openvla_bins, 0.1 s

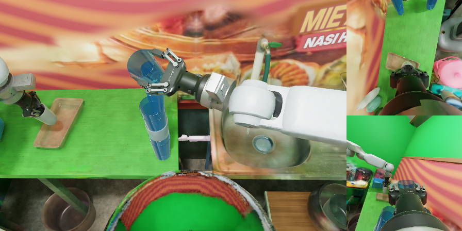R -86 -129 669, -86 -38 34, 42 -90 7, 72. L -467 2 980, 11 39 91, 14 90 -40, 13. Camera 936, -6 -58 -82

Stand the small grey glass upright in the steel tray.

128 128 128 123 126 130 137 127 131 132 123 127 129 75
